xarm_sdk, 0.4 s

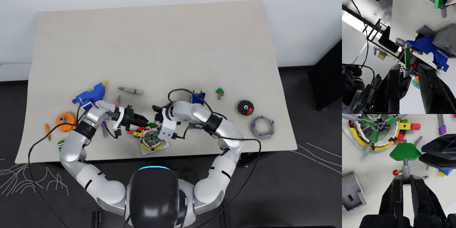R 291 15 164, 14 49 -86, 15 85 50, 8. L 278 58 152, -13 -86 -50, 84 17 -52, 18. Camera -10 -36 1051, 34 0 -94, -1 -100 -1
right.set_servo_cartesian([290.7, 14.6, 164.2, 149.8, 2.6, 168.7])
right.set_gripper_position(86)
left.set_servo_cartesian([278.2, 58.3, 152.5, -133.9, 44.2, 137.3])
left.set_gripper_position(187)

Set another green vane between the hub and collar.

right.set_servo_cartesian([290.6, 14.7, 164.1, 149.8, 2.6, 168.7])
right.set_gripper_position(0)
left.set_servo_cartesian([275.5, 47.6, 144.3, -133.5, 43.8, 137.3])
left.set_gripper_position(199)
